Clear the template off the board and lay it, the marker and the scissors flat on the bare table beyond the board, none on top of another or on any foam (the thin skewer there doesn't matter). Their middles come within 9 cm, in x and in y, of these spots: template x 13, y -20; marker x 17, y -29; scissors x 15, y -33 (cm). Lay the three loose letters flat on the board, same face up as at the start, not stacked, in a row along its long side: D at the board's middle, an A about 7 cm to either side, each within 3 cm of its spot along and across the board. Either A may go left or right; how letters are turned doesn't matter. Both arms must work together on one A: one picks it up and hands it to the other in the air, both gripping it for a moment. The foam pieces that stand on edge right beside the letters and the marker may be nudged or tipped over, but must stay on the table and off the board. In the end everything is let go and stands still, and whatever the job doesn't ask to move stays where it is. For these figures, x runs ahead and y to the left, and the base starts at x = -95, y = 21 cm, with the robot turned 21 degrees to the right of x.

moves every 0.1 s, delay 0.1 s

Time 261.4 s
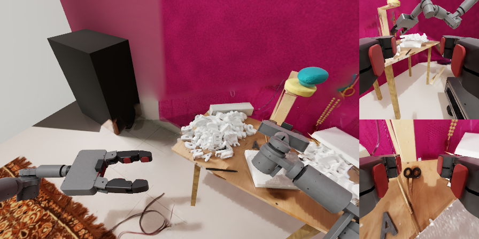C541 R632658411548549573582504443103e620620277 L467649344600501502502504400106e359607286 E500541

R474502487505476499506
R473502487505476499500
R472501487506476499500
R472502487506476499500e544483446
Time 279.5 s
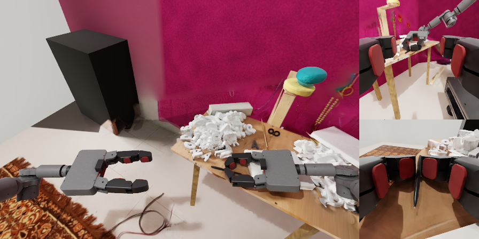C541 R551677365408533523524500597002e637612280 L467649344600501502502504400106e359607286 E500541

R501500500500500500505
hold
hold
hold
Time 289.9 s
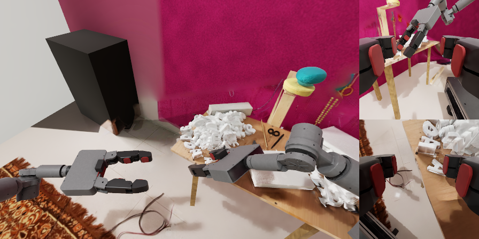C541 R527671371467576557586499551106e627608290 L467649344600501502502504400106e359607286 E500541

R501501502500517500500
R501501501500513500500
R500501500500507501500e490493509
Re500491508
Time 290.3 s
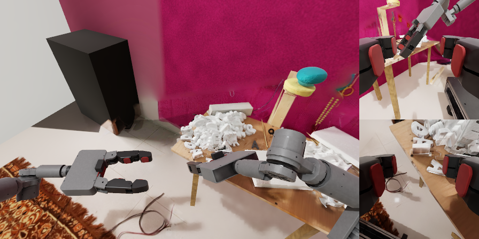C541 R527671371475575561592499539106e619609293 L467649344600501502502504400106e359607286 E500541

hold
hold
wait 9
R501489499
R501478498
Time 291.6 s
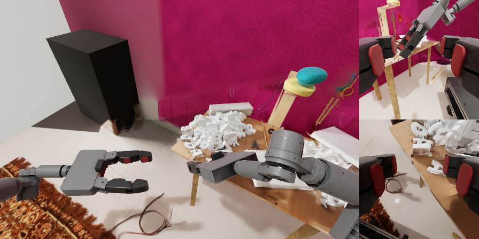C541 R528670370476576560593499537106e622606294 L467649344600501502502504400106e359607286 E500541

R503482496499492500500
R503489495500484500500e536487495
R506494493500479500500
R507497490500475500500
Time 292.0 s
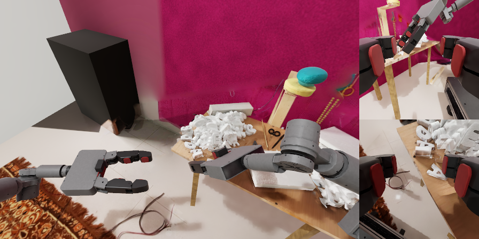C541 R529666367462576552580499560106e632602292 L467649344600501502502504400106e359607286 E500541

R507497490500474501500
R508498491499474500500e530493482
R507497491499474501500e517496489
R506497490500475501500
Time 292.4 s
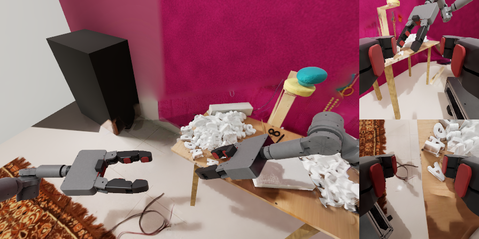C541 R532665364447577536555499583106e644598287 L467649344600501502502504400106e359607286 E500541

R504497489500475501500
R505498489499475501500
R503496493499482501500
R500496494499487500500
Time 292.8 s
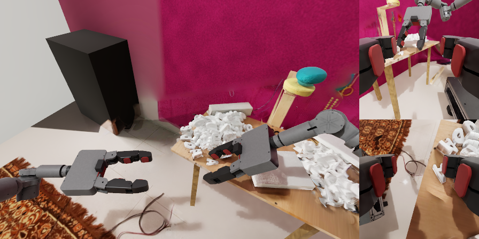C541 R535666360438577517526500597106e644596289 L467649344600501502502504400106e359607286 E500541

R500498497500493500500
Re497504500
hold
hold
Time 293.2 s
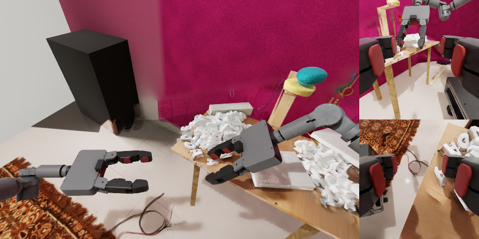C541 R535664360437577513519499598106e641596291 L467649344600501502502504400106e359607286 E500541

hold
hold
R502511500500499500500
R503523500500497500500
R502523500
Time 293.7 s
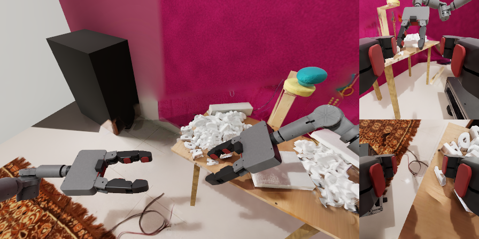C541 R536669360437577512517499598106e641597290 L467649344600501502502504400106e359607286 E500541

R500517499
R500509499
R500503500
R500502499499505500500
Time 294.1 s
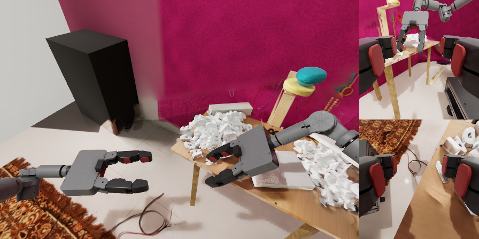C541 R535672360436576513517498599106e641600288 L467649344600501502502504400106e359607286 E500541

R499501498499511500500
R498502497499516500500
R498503497499519500500
R499503497500520500500
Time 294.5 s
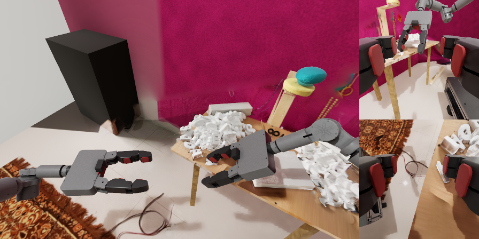C541 R532672359439575524535499594106e644601284 L467649344600501502502504400106e359607286 E500541

R498502498500520499500
R499502499500521499500
R501502502500521500500
R502502502500520500500
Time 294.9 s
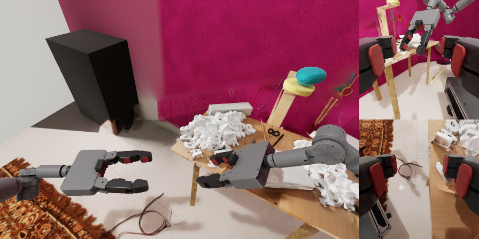C541 R531672359448575541561499579106e645604281 L467649344600501502502504400106e359607286 E500541

R501501501499520500500
R502501503499521500500
R503501503500521500500
R504501504500521500500
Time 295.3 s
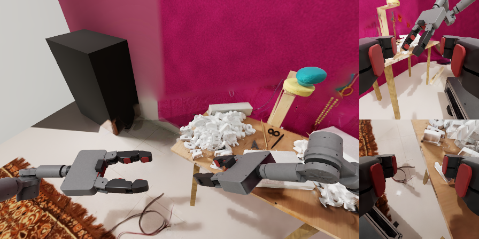C541 R532671360462575554581499559106e636609283 L467649344600501502502504400106e359607286 E500541

R504501504500520500500
R502501504500517500500
R502501503499514500500
R501501501499507500500e489494511
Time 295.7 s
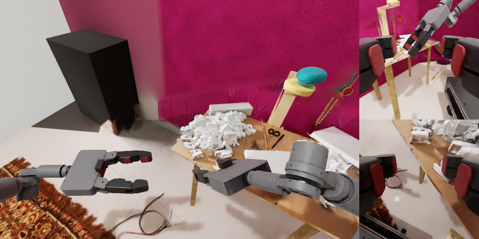C541 R532671362475575561592499538106e624613286 L467649344600501502502504400106e359607286 E500541

Re501492508
R502501499
hold
hold
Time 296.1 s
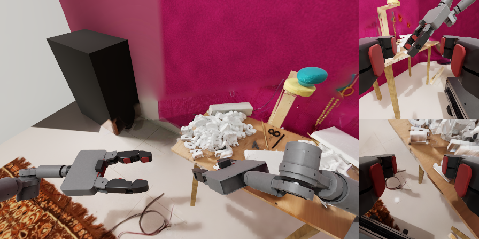C541 R533671362476575561593499537106e623612288 L467649344600501502502504400106e359607286 E500541

R502489500500501501500
R502477500501501502500
R509480502507497505500
R516488504513493507500e566496460
R524497504517490509500e587490442
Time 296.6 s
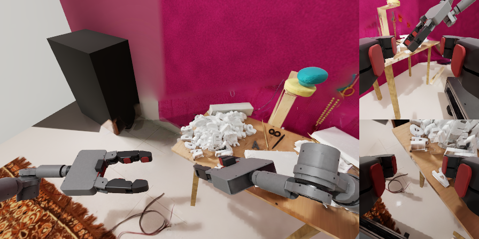C541 R536665362469568567591502541106e634612280 L467649344600501502502504400106e359607286 E500541

R527498505516487510500
R519502502510493506500 L499503500
R507504499506501502500e490563455 Le474520487
R508505499511498506500e494553431 L501497499e473519487
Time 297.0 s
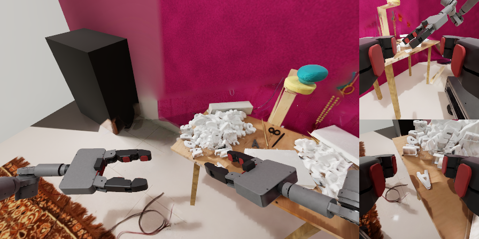C541 R542662362456553573586501551106e654612250 L466646343600501502502505400106e354608282 E500541

R517506501517493511500e531502437 Le477513491
R521506502514493508500e537479465 Le485506495
R515503501510494505500 L500496500
R507499501506497503500 L501492499
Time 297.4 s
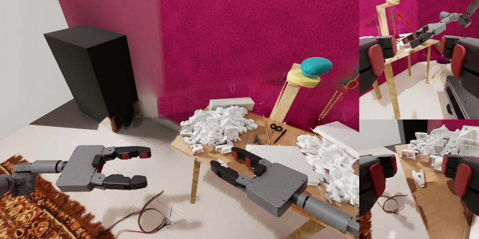C541 R550653365445532577581501558106e659606233 L467638345600502501501505400106e352601284 E500541

R502500500 L501492499
L500494499
L500497500
hold
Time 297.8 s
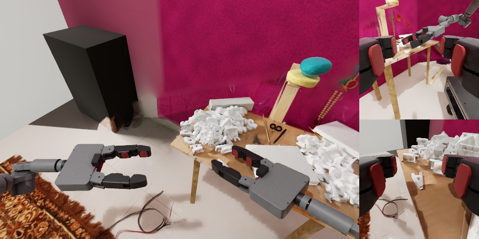C541 R550653365444531577581501559106e660605232 L467637345600502501501505400106e351601284 E500541

hold
hold
hold
hold
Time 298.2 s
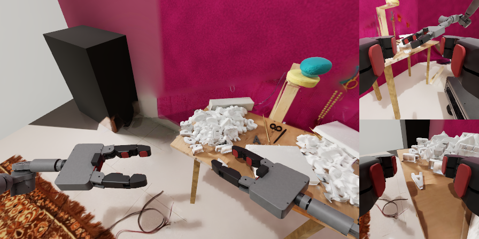C541 R549653364443531576580501560106e662602235 L467636345600502501501504400106e351601284 E500541

R500505500499496500500
R500509500499493500500
R501513502500492500500
R500515502501491500500
R500512502501495500500
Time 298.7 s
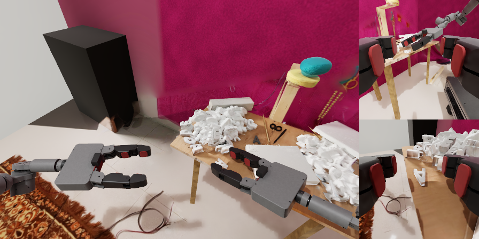C541 R549658364435531569573502568106e665597242 L467636345600502501501504400106e351601283 E500541

R501509501
R500506499e501497507
R500502500e502494508
R502499503
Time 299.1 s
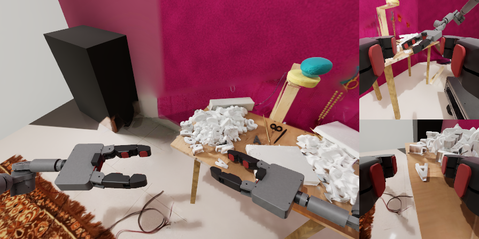C541 R549661364434531569572501569106e666594247 L467636345600502501501504400106e351601284 E500541

hold
hold
hold
R500501500500500500495
R501501500500500500495
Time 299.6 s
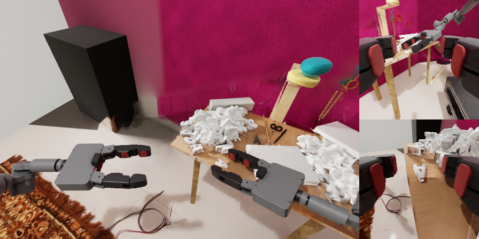C541 R549660365434531569573501569090e666593247 L467636345600502501501504400106e351601284 E500541

R502501500500500500489
R502502499500500500489
R502504500500500500489
R501505500500500500489e500498504
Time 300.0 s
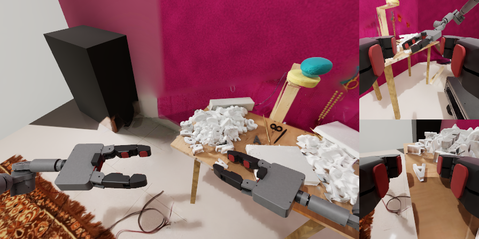C541 R550661365434531569573501569035e666593248 L467636345600502501501504400106e351601284 E500541

R500506500500500500489
R501505501500500500489
R500504500500500500489
R500502500500500500489
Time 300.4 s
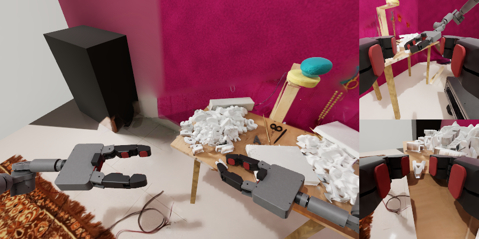C541 R550663365434531569573501569015e666593249 L467636345600502501501504400106e351601284 E500541

R500501500500500500492
R500500500500500500495
hold
hold
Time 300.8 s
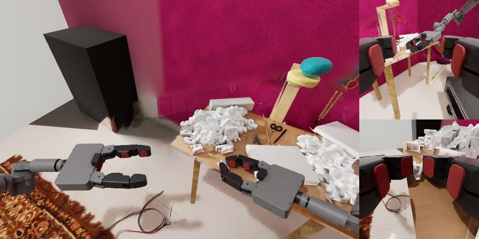C541 R550663365434531569573501569003e666593249 L467636345600502501501504400106e351601284 E500541

hold
hold
hold
R500489500 L508501500
R500477500 L517500501
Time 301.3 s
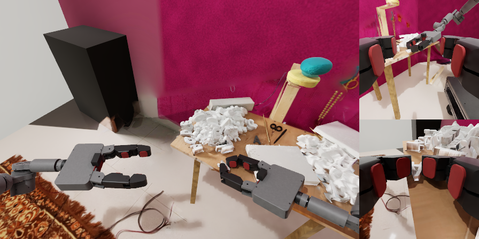C541 R550663364434532568572501569003e667591249 L468636345600502501501505400106e351601284 E500541

R492463498499499499500 L528500501
R485454495498498498500 L536500501
R469465489496497495500 L531501500
R455480484495496493500 L522501500
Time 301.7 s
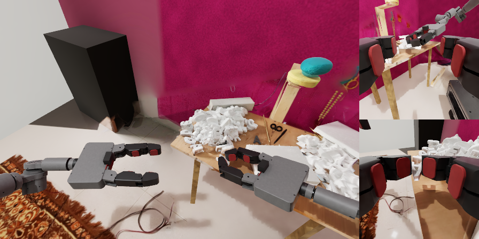C541 R544645363434535567571500570003e668587251 L481635346600501501501505400106e354603284 E500541

R450488482496491496500 L511501500e508508499
R451490483498486499500e493494536 L503501501e506507498
R457489487501483503500e498469544
R459489486500484505500
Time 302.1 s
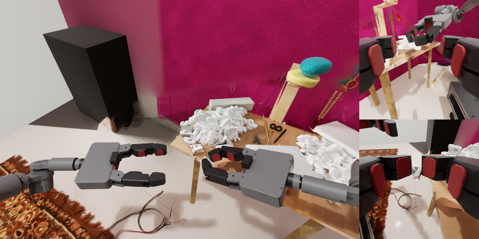C541 R522642353424540551556500583003e665590260 L484635346600501501501504400106e355606283 E500541

R483492500500490505500e488537491 L499502500e500506499
R482492499501486507500e474566475 L499503501e505499501
R471493487500479511500e463567484 L500497500e506496501
R461487482501475514500e453556504 L500495499e505496500
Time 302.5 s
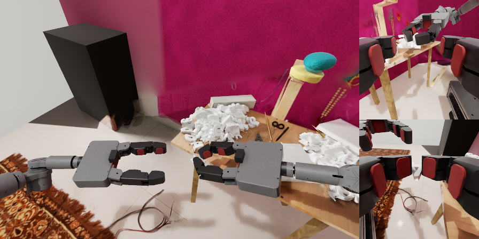C541 R514639350415537538541500591003e658595265 L483634344600502501501504400106e353605282 E500541

R459480483502475515500e449539522 L500496499e506496500
R465484485502478512500e451520532 L500498500e507496501
R470491487503480510500e450507539 Le508496501
R478493491503485508500e458500532 Le508497501
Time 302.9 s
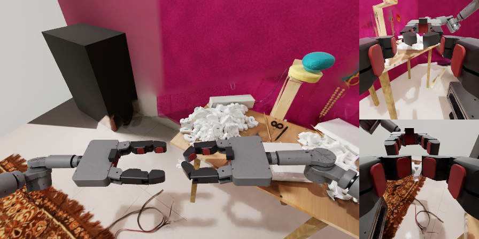C541 R499635345402519506507501600003e639608275 L483633344600502502502504400106e353605281 E500541

R483491493502489506500 L501497499
R491495496501494503500
R497497499 L500503500
L500503500
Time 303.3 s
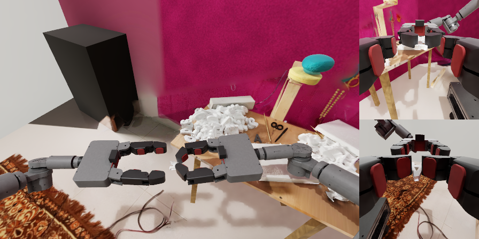C541 R496635343401514498498499600003e632611282 L483635344600501502502505400106e354607280 E500541

hold
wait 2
B501496494
B503492488
B504489484
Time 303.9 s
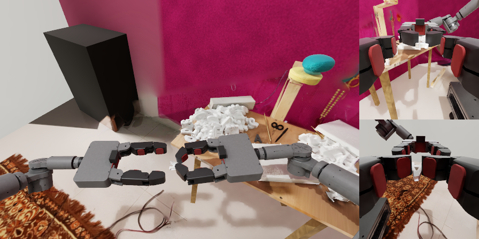C541 R496635343401514499499499600003e633611281 L484635344600502501501504400106e356607281 E500541

B505486480
B505484479
B505484478
B505483477
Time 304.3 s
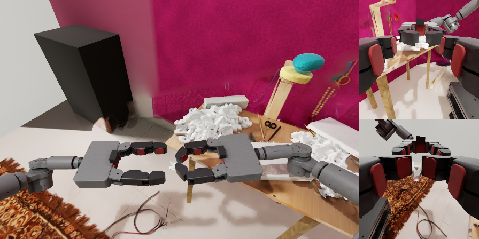C541 R497634341401514500500499600003e632610279 L485635342600501500500504400106e356607281 E500541

B506483477
B506483477
B506484477
B506484477
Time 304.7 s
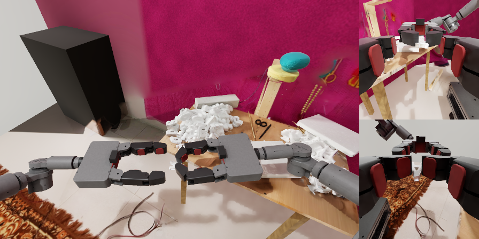C541 R499635343401514500500499600003e633611280 L487635344600501500500504400106e357607283 E500541

B506484477
B505484477
B505483477
B505483477
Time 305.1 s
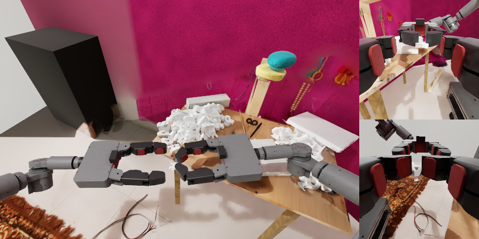C541 R502636348401514500500499600003e637612286 L490636350600501500500504400106e360608288 E500541

B506483477
B506484477
B506484477
B506484477
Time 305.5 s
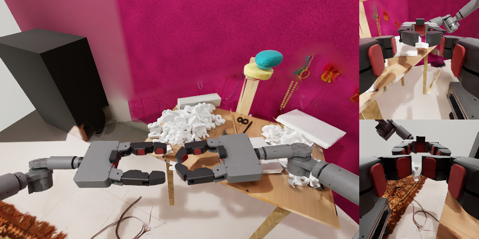C541 R498636348401514500500499600003e632612285 L485637349600501500500504400106e356609288 E500541

B506484477
B506484477
B506484477
B506484477
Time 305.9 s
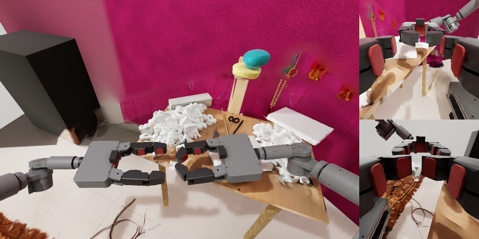C541 R496633344401514500500499600003e631609281 L484633345600501500500504400106e354605284 E500541

B506483477
B506483477
B506483477
B506484477
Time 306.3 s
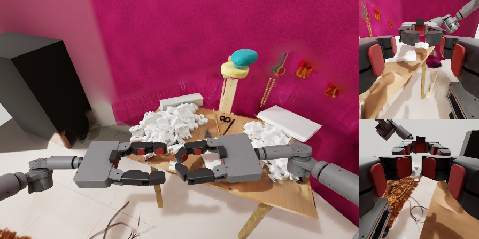C541 R500634347401514500500499600003e634610285 L487634349600501500500504400106e358606287 E500541

B506484477
B506484477
B506484477
B506484477
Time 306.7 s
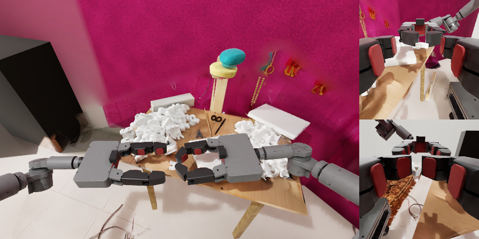C541 R503634346401514500500499600003e638610283 L491634347600501500500504400106e361606285 E500541

B506484477
B506484477
B506484477
B506484477
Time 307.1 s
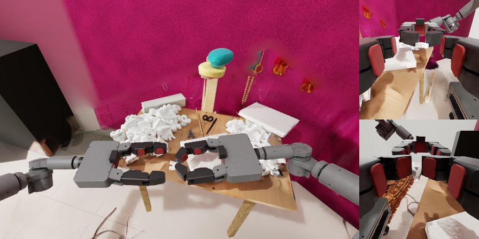C541 R500635345401514500500499600003e634611282 L487635346600501500500504400106e358607285 E500541

B506484477
B506483477
B506483477
B505487483
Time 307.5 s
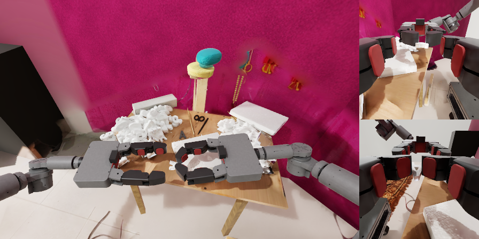C541 R498634345401514500500499600003e632610282 L486634346600501500500504400106e356606285 E500541

B503491489
B502495493
hold
hold
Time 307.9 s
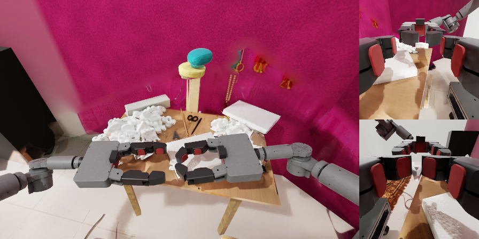C541 R501631344401514499498499600003e637607283 L489631345600501501501504400106e360604281 E500541

hold
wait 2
L512499497
L525499494
L528500494500501501500
